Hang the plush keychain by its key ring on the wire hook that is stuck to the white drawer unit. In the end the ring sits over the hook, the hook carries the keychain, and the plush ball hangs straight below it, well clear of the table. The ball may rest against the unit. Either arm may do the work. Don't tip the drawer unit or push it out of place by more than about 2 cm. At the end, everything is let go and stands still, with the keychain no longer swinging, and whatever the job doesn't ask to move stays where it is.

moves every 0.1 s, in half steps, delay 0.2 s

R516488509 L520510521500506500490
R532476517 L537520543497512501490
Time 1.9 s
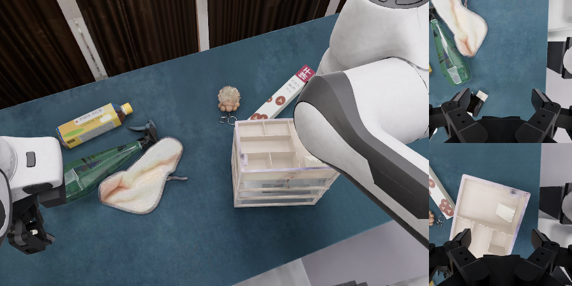C563 R548648326501600499530499405085e583563214 L429646290498600499526500403085e463563177

R553462528 L566538578497522501492
R559458530 L575544597495530502500
R564454534 L579544605495538502500
R568452536 L573538602495542502500
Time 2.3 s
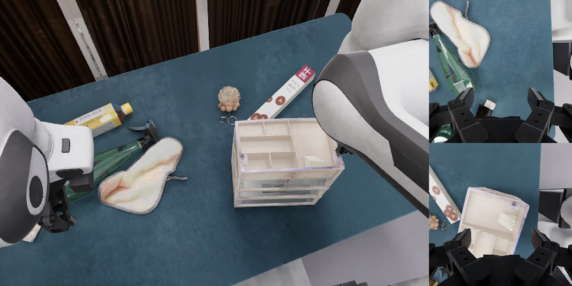C563 R555642329501600500530499405085e583562214 L438651300497600498514499401075e460559186

R571450537 L568536605495546502500
R571450537 L568538605494548504500
R565452537 L569540607495552507500
R560454533 L568536609495554507500
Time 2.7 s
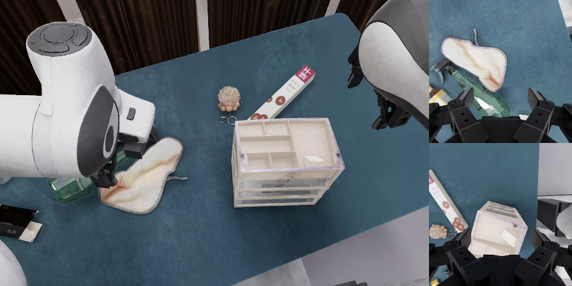C563 R569632337501600500530499405085e582561218 L454660321494600496481495402075e456555211

R550464526 L567536608497556507500
R542470523 L565536612497556507500
R523484513 L563540611497556507500
R507496505 L563538611496558509500
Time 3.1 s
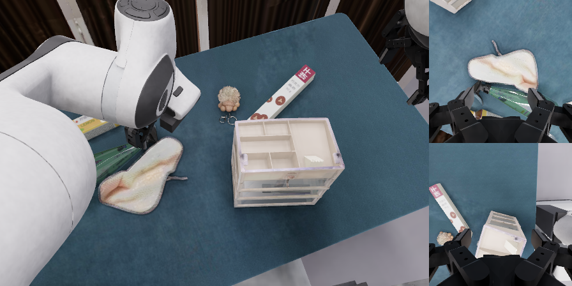C563 R580624343501600500530499405085e582559223 L469668343488599498443491418075e456559236

L564540610498556510500
L568540609501554509500
L568546605501552507500
L568548605501550507500
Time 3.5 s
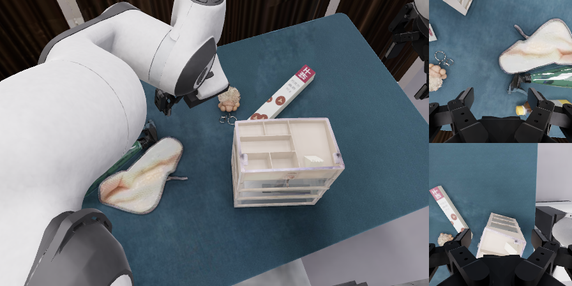C563 R582623344501600499530499405085e582558224 L483677365481598503415486449075e459570258

L572556600501546507500
L578560596501542507500
L582570574502538505500
L586578560502534505500
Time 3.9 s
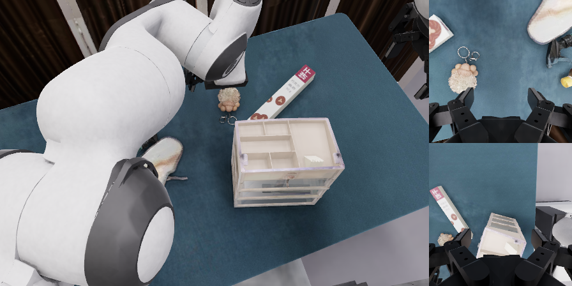C563 R582623344501600499530499405085e582558224 L497688386480597512403482482075e464586274

L569568532501522503500
L552552514501514503500
L518520503501506503500
L506502502
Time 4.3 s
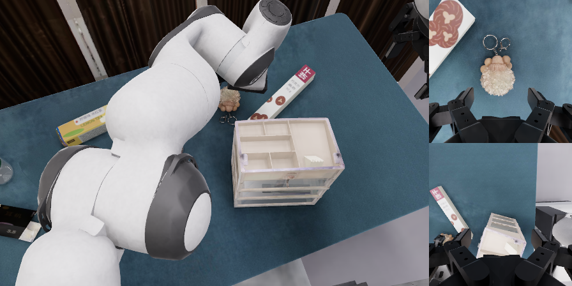C563 R582623344501600499530499405085e582558224 L513703395480597517402479503075e472604284

L497498503
hold
hold
hold
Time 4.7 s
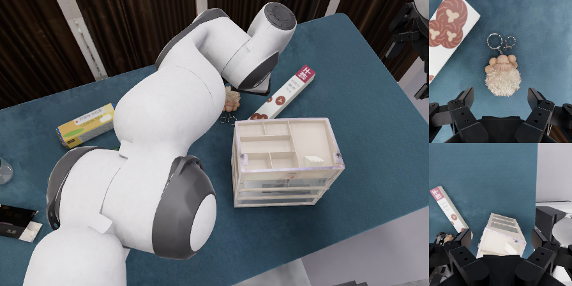C563 R582623344501600499530499405085e582558224 L515704395480596518402479504075e474606284

L488522502504500500500
L481540503508500501500
L483538504509500499500
L491528505
L496520509504500500500
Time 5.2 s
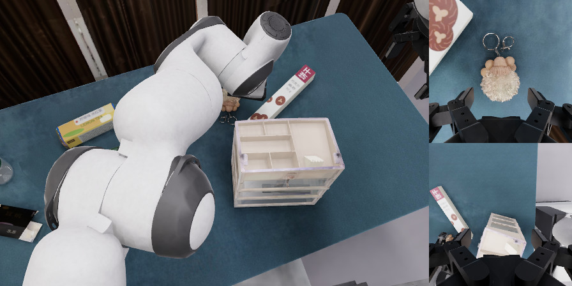C563 R582623344501600499530499405085e582558224 L512709396479596521402478503075e473606284

L494526509
L497526507
L498516506502498501500
L500508506
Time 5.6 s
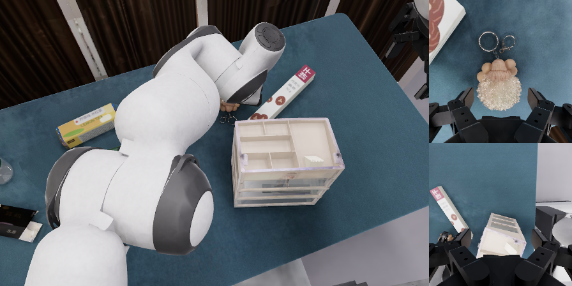C563 R582623344501600499530499405085e582558224 L511714396480595523402478503075e473608285

L500510504
L498512506
L497516507
L500512506
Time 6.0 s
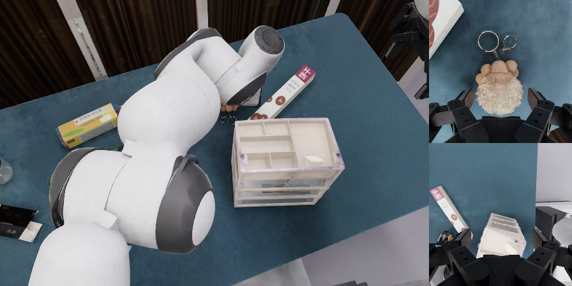C563 R582623344501600499530499405085e582558224 L511716397479595523402478502075e473609286

L500506504502500501460
L501500503502500501460
L501502503502500501460
L499502502500500500460
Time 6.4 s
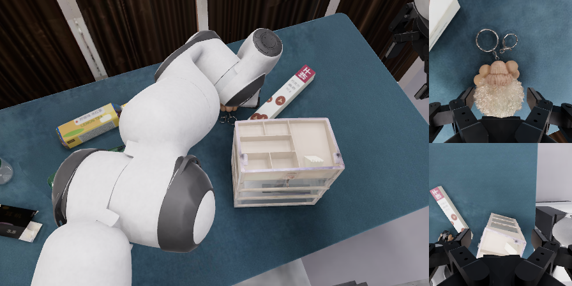C563 R582623344501600499530499405085e582558224 L510718398479595524403478502068e473611286

L499502502500500500462
L500502500500500500471
L500502500500500500473
L500502500500500500473
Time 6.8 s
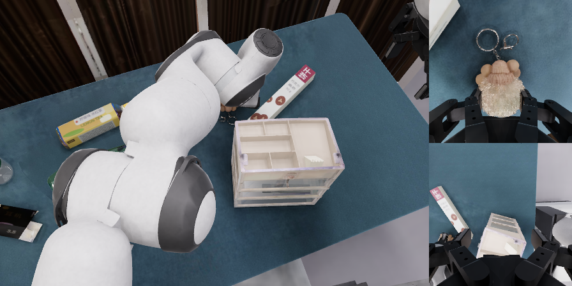C563 R582623344501600499530499405085e582558224 L510718398479595524403478502044e473611286

L500502500500500500473
hold
hold
hold
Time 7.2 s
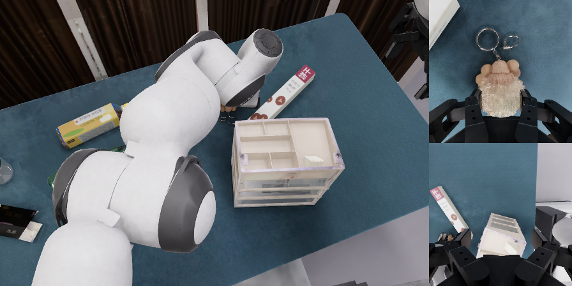C563 R582623344501600499530499405085e582558224 L510718398479595524403478502044e473611286

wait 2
L500478500
L498456499
L485420490498494499490
L475404477496490499490
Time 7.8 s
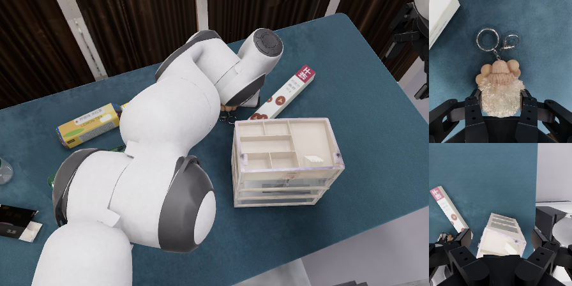C563 R582623344501600499530499405085e582558224 L510716398479595525403478502044e473609286

L455394461496478499490
L445394448494466498490
L439398431493458497490
L437402425491454496490
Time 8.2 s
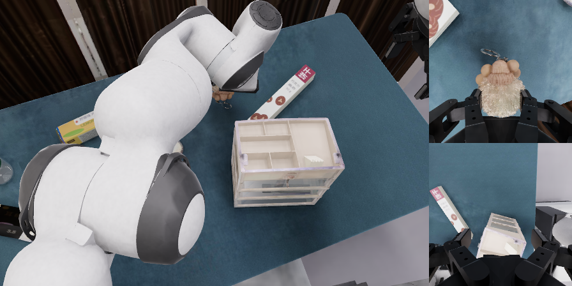C563 R582623344501600499530499405085e582558224 L504697394477595520403478490044e470596280

L436414412491448494490
L440420407491444494490
L445426396494440493490
L451428392492438493490
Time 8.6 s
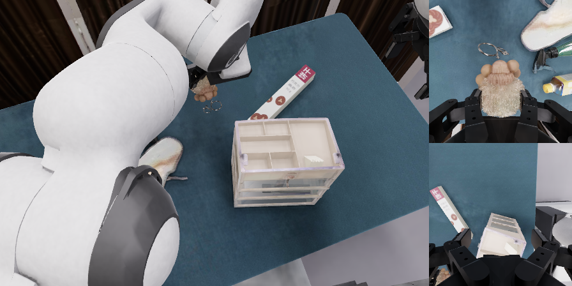C563 R582623344501600499530499405085e582558224 L491677379475597506412480456044e464579269

L458434384495434491490
L461438381496432490490
L474446376498430488490
L480450372498428488490
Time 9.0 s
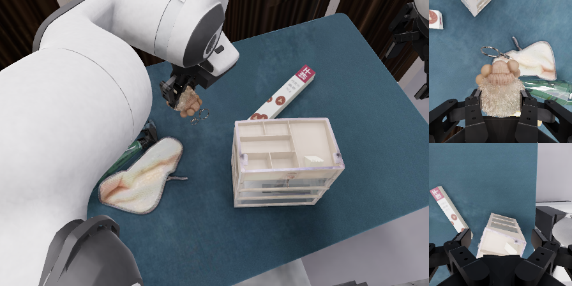C563 R582623344501600499530499405085e582558224 L481662358482598491442482421044e460566252

L494456369498428488490
L504460366501426487490
L517468367504426489490
L526472366506426490490
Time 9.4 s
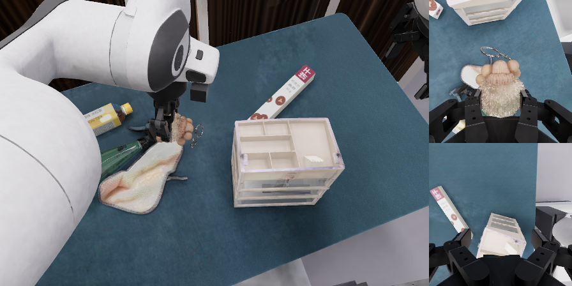C563 R582623344501600499530499405085e582558224 L478652332497599484490484402044e457557228

L546482370508426490490
L557490374507428492490
L574504385509430495490
L583512395510432496490
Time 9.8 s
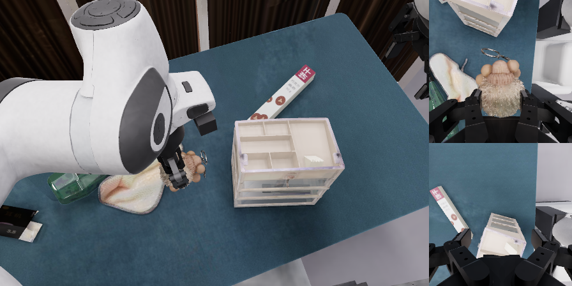C563 R582623344501600499530499405085e582558224 L485646306513599491543486411044e457556197

L599528415512434496490
L604538428510436497490
L612554457509440499490
L614560479508444501490
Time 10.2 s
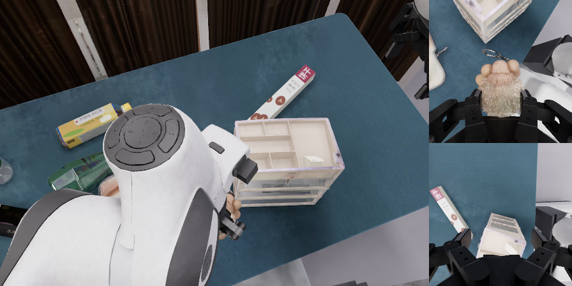C563 R582623344501600499530499405085e582558224 L503648286518598506581489442044e458565171

L613570504508450501490
L608574522507452503490
L590568538506462502490
L575560539503472503490
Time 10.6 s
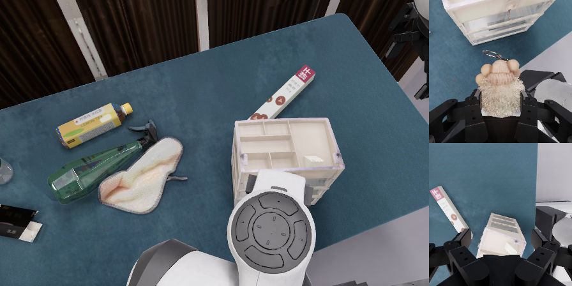C563 R582623344501600499530499405085e582558224 L527661282514597518597491478044e465567170

L543542532503482503490
L530532523503490503490
L512516509
L501510503
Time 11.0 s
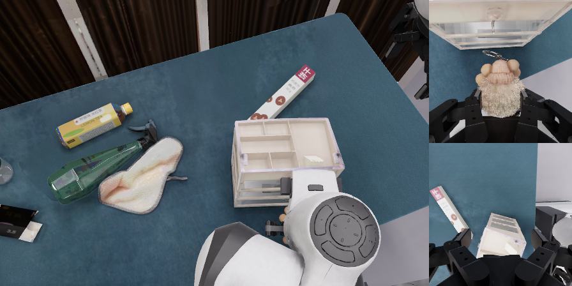C563 R582623344501600499530499405085e582558224 L541671289509597522600492495044e477563184

L494504500
L494504500
L494504500
L494504500
L496502500
hold
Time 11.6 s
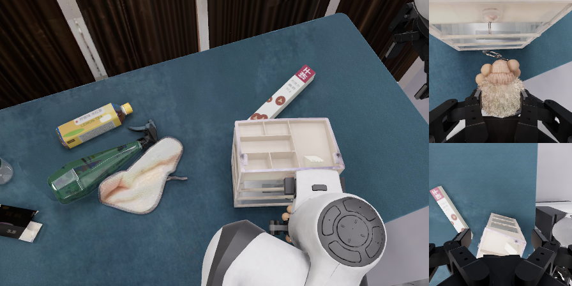C563 R582623344501600499530499405085e582558224 L542672290509597523600492497044e479563186

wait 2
L500504515
L503508529
L506508535
L506504528
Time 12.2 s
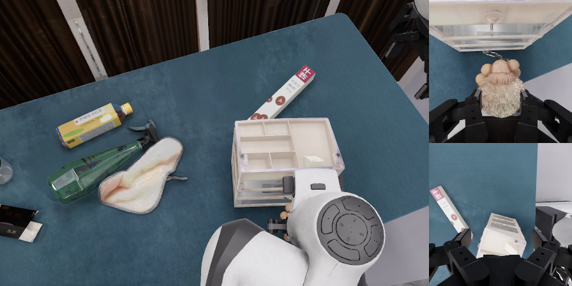C563 R582623344501600499530499405085e582558224 L541673292508597523600493497044e480563187

L502504522
L503506520
L501512518
L503512514
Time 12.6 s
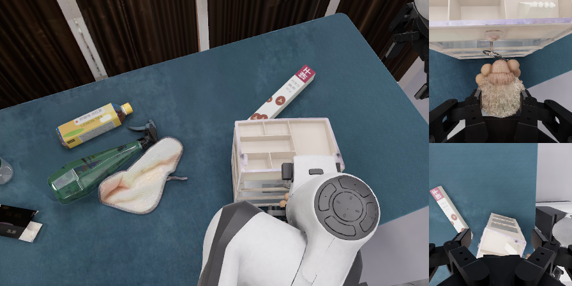C563 R582623344501600499530499405085e582558224 L541674297508597523600493497044e482562193

L504516506
L504518501
L502520501509500499490
L499518504517502500490
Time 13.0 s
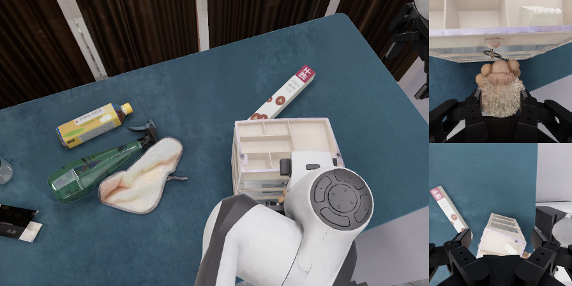C563 R582623344501600499530499405085e582558224 L542676300508597523600493497044e483561197

L497518501523506503490
L496516500523506503490
L497516503522508500490
L494516504520510499490
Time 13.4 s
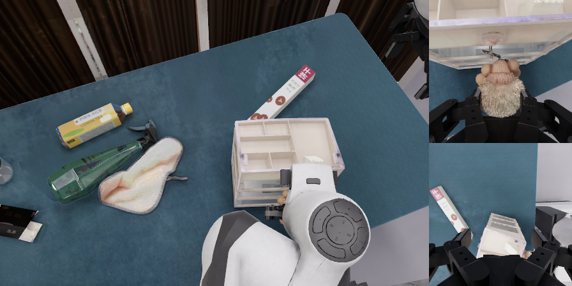C563 R582623344501600499530499405085e582558224 L541679300508594534600494493044e485563195

L493516506520512499490
L496514505520512499490
L497510501513508499490
L499510504513510499490
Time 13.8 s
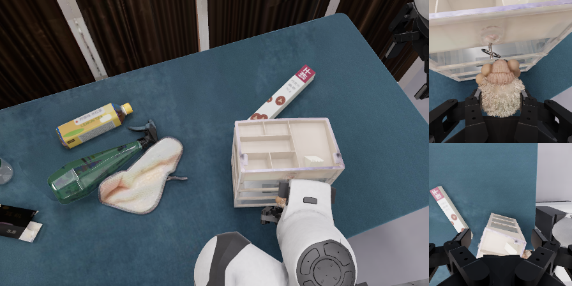C563 R582623344501600499530499405085e582558224 L540682301511588547599496485044e487564194

L498510506516512498490
L497510503512510496490
L496506499503504499490
L504500500
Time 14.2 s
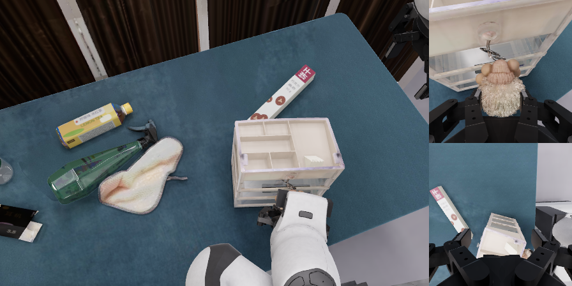C563 R582623344501600499530499405085e582558224 L540684302515582555597498477044e490565196

L504498501
hold
hold
hold
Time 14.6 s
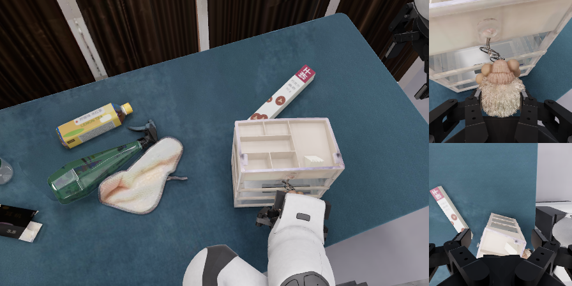C563 R582623344501600499530499405085e582558224 L540685302516582555597498476044e490564197

hold
L500498500500500500540
L500498500500500500540
L500498500499500502540
L500498500498498506534
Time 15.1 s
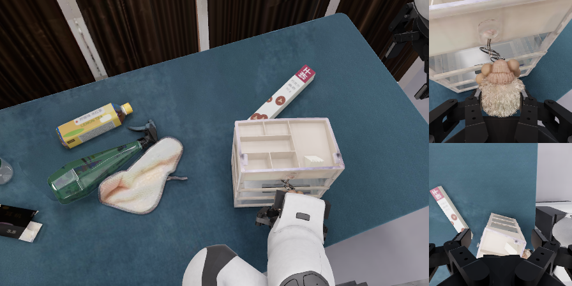C563 R582623344501600499530499405085e582558224 L540684302516582555597498476048e490565197

L501490498487494512525
L501484496474492516517
L504466495468496515509
L499456497467498513500
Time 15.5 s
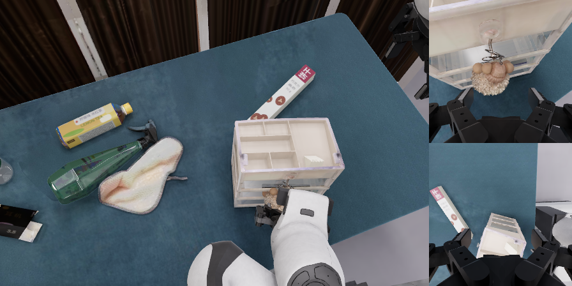C563 R582623344501600499530499405085e582558224 L539684301509586550598502479080e489565194

L496444488470498510500
L503436477474500507500
L503440475486502503500
L498452478492500503500
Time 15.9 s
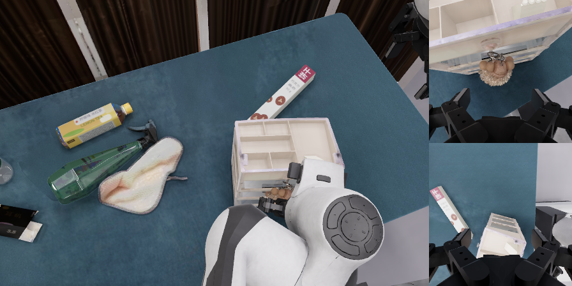C563 R582623344501600499530499405085e582558224 L539674300501595530598505480085e485564191

L499478487
L500494496
hold
hold
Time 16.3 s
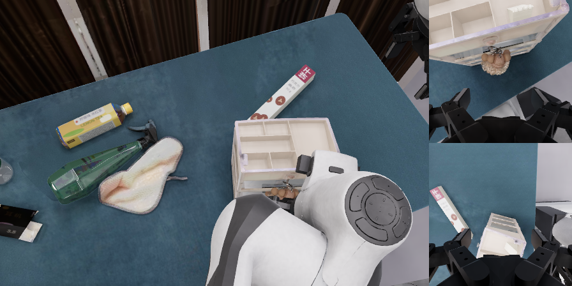C563 R582623344501600499530499405085e582558224 L539666296499597525598506479085e482564186

hold
hold
hold
hold
hold
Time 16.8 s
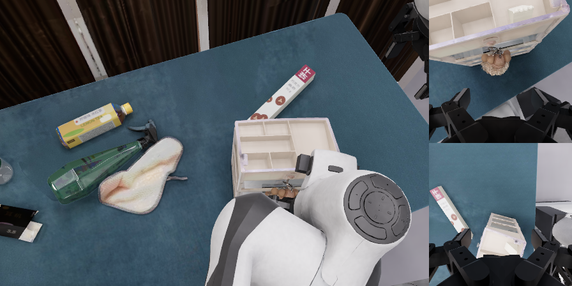C563 R582623344501600499530499405085e582558224 L539666296499597525598506479085e482564187

hold
hold
hold
hold
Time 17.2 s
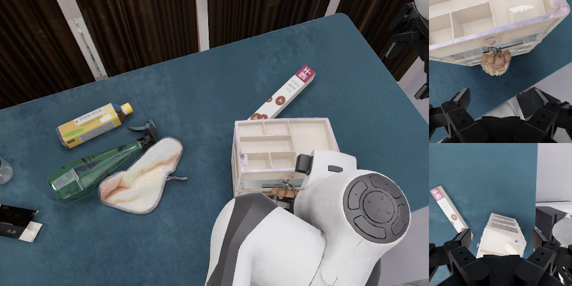C563 R582623344501600499530499405085e582558224 L539667296500597525598506479085e482564187

hold
hold
hold
hold
